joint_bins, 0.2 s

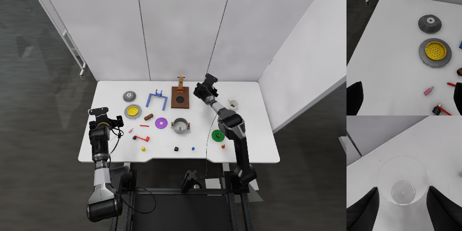R joints 28 133 -109 -49 59 86, 538 -185 128, 59 -42 -69, -60 -80 -2, 53. L joints 14 48 -43 1 46 -1, 239 372 249, 65 19 -74, 26 -96 -2, 99. Camera -151 46 1043, 47 0 -88, 2 -100 1

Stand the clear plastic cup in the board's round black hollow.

128 128 129 128 128 129 139 128 128 128 128 128 128 255
